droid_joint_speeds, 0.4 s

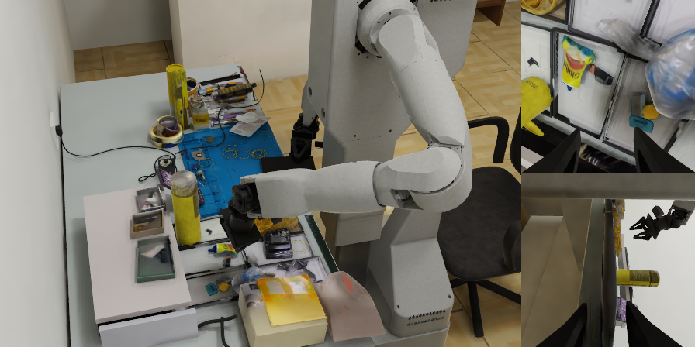R joints 37 -54 36 103 85 9 -48, 147 -131 1, 44 90 0, 0 0 100, 32. L joints 53 79 -82 -113 -39 -35 40, 443 319 119, 11 -32 -94, -21 92 -33, 42. Camera 680 1550 1299, -19 -77 -61, -97 24 0

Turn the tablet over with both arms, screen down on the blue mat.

[0.00, 0.01, 0.00, 0.00, 0.00, 0.00, 0.02, 1.00, -0.22, 0.31, -0.08, -0.13, -0.37, -0.14, -1.48, 0.39]
